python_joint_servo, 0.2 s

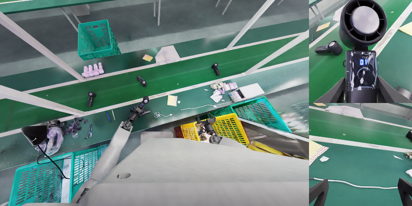R joints 35 -66 34 107 -28 28 -41, 311 -371 184, 96 8 -27, 15 -96 24, 89. L joints -32 24 -11 -105 -8 -5 9, 392 171 168, 84 -44 -33, -53 -78 -32, 40. Torso joints -110. Base. Camera 162 58 918, 33 -1 -94, 0 -100 1
right.servo_j([0.603, -1.155, 0.589, 1.860, -0.492, 0.490, -0.709])
right.gripper.move(0.089)
left.servo_j([-0.551, 0.410, -0.189, -1.828, -0.146, -0.095, 0.153])
left.gripper.move(0.040)
torso.move(-0.110)
base.move(0.000, 0.000, 0.000)

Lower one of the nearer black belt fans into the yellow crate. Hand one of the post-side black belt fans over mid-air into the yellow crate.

right.servo_j([0.577, -1.134, 0.592, 1.847, -0.329, 0.457, -0.686])
right.gripper.move(0.090)
left.servo_j([-0.500, 0.433, -0.252, -1.799, -0.218, -0.136, 0.182])
left.gripper.move(0.000)
base.move(0.000, 0.000, 0.001)
